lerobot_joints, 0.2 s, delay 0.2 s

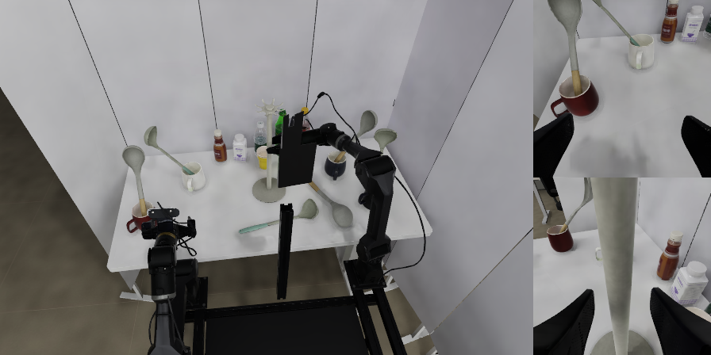R joints 15 103 -81 74 54 -96, 397 -22 243, 25 90 -36, 96 -28 -2, 49. L joints 0 0 -31 6 62 -1, 110 326 214, 88 7 -47, 3 -100 -9, 100. Camera -544 105 1044, 69 -8 -71, -12 -99 0
{"right_j1.pos": 14.7, "right_j2.pos": 102.5, "right_j3.pos": -81.4, "right_j4.pos": 73.8, "right_j5.pos": 54.5, "right_j6.pos": -96.3, "right_grip.pos": 49, "left_j1.pos": 0.0, "left_j2.pos": -0.3, "left_j3.pos": -30.7, "left_j4.pos": 6.0, "left_j5.pos": 62.0, "left_j6.pos": -1.0, "left_grip.pos": 100}

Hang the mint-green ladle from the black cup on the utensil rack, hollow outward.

{"right_j1.pos": 0.7, "right_j2.pos": 89.6, "right_j3.pos": -72.0, "right_j4.pos": 65.7, "right_j5.pos": 59.8, "right_j6.pos": -87.9, "right_grip.pos": 44, "left_j1.pos": 0.0, "left_j2.pos": -0.3, "left_j3.pos": -30.7, "left_j4.pos": 6.0, "left_j5.pos": 62.0, "left_j6.pos": -1.0, "left_grip.pos": 100}
